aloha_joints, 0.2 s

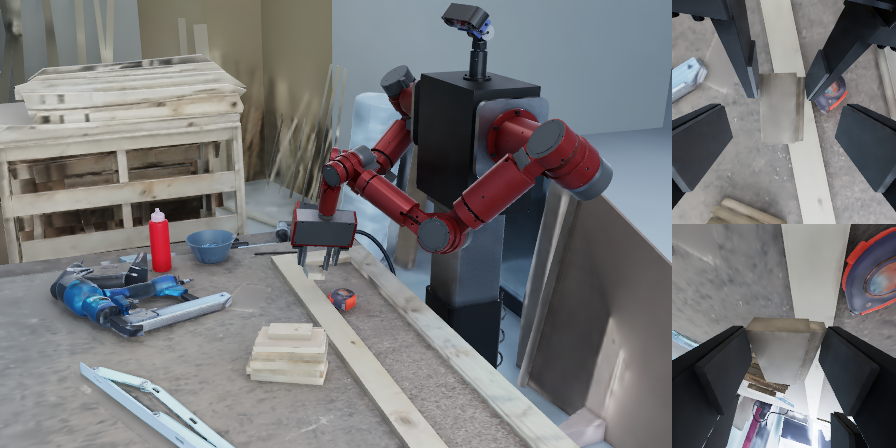R joints 144 -111 31 68 28 -86 -12, 428 -21 135, 31 32 -90, -94 21 -25, 50. L joints -129 -113 138 -74 -30 92 41, 434 22 167, 1 -43 -90, -98 20 -10, 78. Camera 990 1675 893, -32 -88 -34, -94 34 0
[-2.245, -1.965, 2.416, -1.294, -0.526, 1.614, 0.723, 1.00, 2.514, -1.945, 0.533, 1.185, 0.495, -1.499, -0.207, 0.64]

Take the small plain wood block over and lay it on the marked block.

[-2.245, -1.965, 2.416, -1.294, -0.526, 1.614, 0.723, 1.00, 2.508, -1.937, 0.545, 1.213, 0.495, -1.506, -0.206, 0.54]
